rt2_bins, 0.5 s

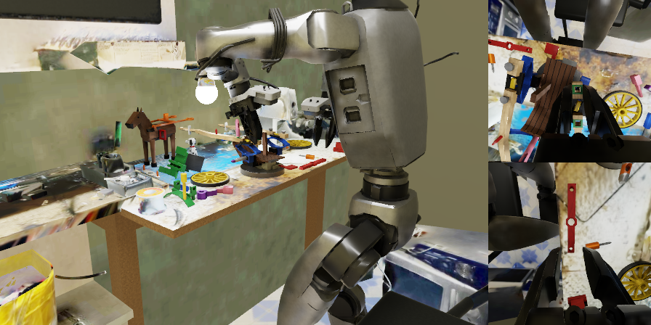R 157 -131 53, 0 26 -97, 100 -3 -1, 27. L 207 74 93, -34 -12 -93, -17 98 -6, 13. Camera -363 749 302, 64 -71 -29, -74 -67 0

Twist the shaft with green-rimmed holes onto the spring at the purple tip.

0 128 128 128 128 128 128 169 127 130 128 128 129 114 255
